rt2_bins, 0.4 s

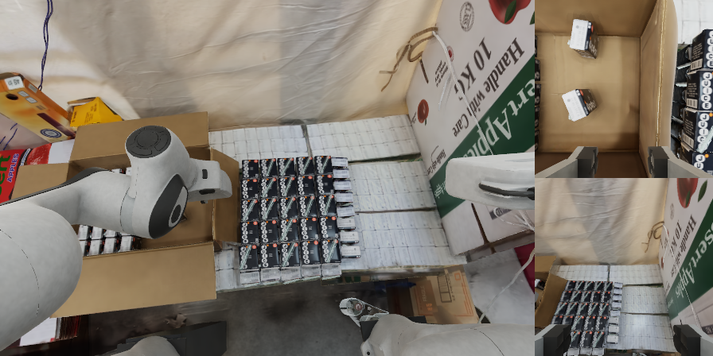R 237 -271 560, 55 0 -83, 0 -100 0, 78. L 367 171 178, 0 -2 -100, 3 -100 2, 38. Camera 111 12 859, 40 -3 -91, -9 -100 0

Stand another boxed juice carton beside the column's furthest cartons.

0 128 128 128 128 128 128 0 144 166 112 130 136 173 124
